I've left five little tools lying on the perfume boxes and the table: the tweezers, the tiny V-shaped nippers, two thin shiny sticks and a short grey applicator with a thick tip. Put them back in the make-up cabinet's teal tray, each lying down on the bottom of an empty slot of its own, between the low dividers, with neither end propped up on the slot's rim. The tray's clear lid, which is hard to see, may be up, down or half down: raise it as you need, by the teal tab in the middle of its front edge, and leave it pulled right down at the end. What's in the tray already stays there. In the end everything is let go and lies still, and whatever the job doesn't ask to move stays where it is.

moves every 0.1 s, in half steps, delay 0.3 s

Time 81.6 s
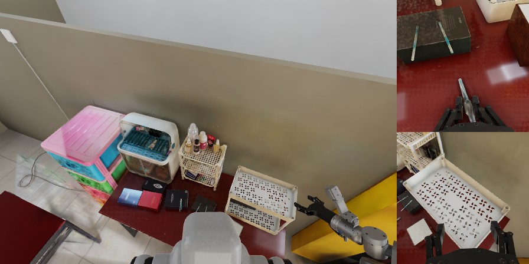C547 R620700332468558575592500540072e622706219 L509816327544557569584500446015e423746233

L500500500500500500495
L500488500500500500504
L500476500
L496450500
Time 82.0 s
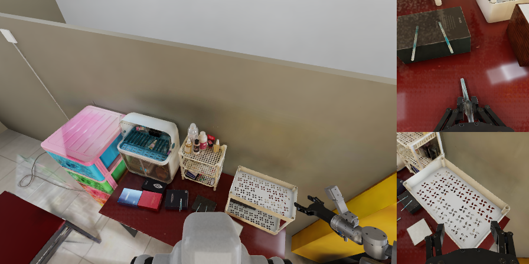C547 R620700332468558575592500540072e622706219 L509816327544557569584500446013e423746233

L490434499
L482420499
L476416500
L474428502
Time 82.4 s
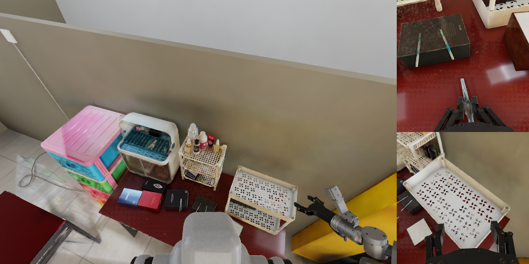C547 R620700332468558575592500540072e622706219 L508809327544558569584500446013e421744233

L476444504
L484470501
L494490500
hold
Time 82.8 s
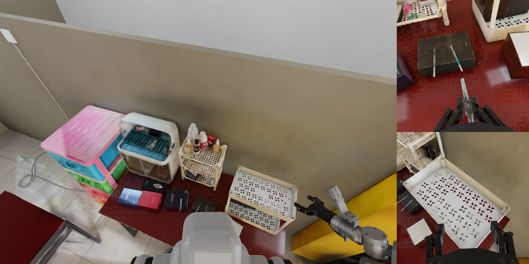C547 R620700332468558575592500540072e622706219 L504795327544557569584500446013e416739231

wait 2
L487490515502500500500
L476480530
L468470547504502498500
L464466557506502496500
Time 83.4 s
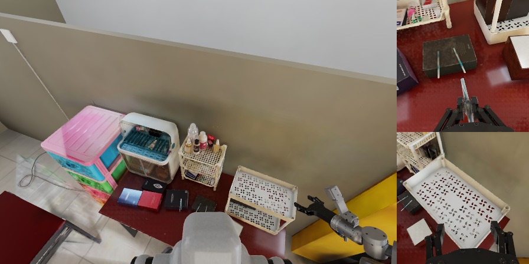C547 R620700332468558575592500540072e622706219 L503792327544557569584500446013e414738231

L461466561508500495500
L461464561508500495500
L460462559508500497500
L460460559508500499500
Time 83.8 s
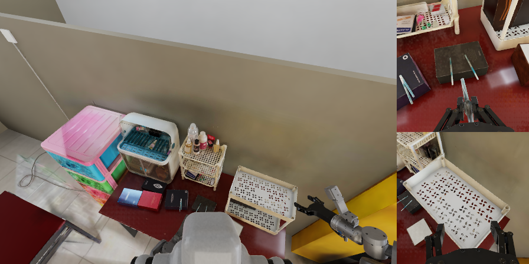C547 R620700332468558575592500540072e622706219 L497787336547555569583498445013e410737234

L462458555
L462456555506498498500
L460448559506498498500
L455446560
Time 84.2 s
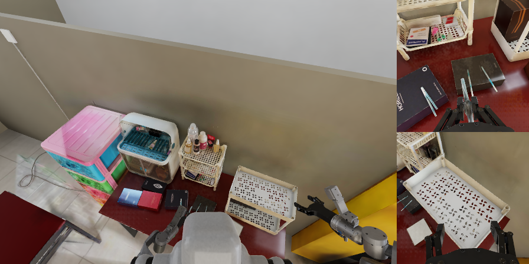C547 R620700332468558575592500540072e622706219 L489781346548552571583498445013e407736239

L447434570506498500500
L442424575508498499500
L436420577506496502500
L436418579504496502500
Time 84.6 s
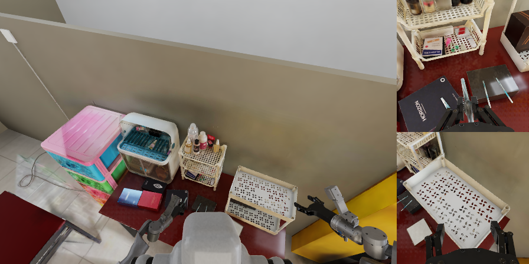C547 R620700332468558575592500540072e622706219 L481771357549550572584497445013e404736244

L440420577506496502500
L438422577506494502500e493504561
L447434566e493500559
L455440560504496502500
